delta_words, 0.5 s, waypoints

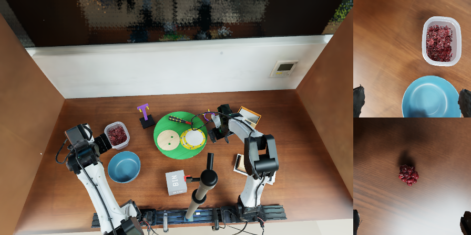R 220 948 505, -5 98 20, 92 -3 39, 89. L -359 721 340, -32 79 53, 85 -2 53, 90. Camera 1012, -1 83 55, 100 2 0

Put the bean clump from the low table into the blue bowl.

R left 9 up 8 away 14 tipaway 2 cw 5 tipleft 3 open 1 L tipaway 0 open 1
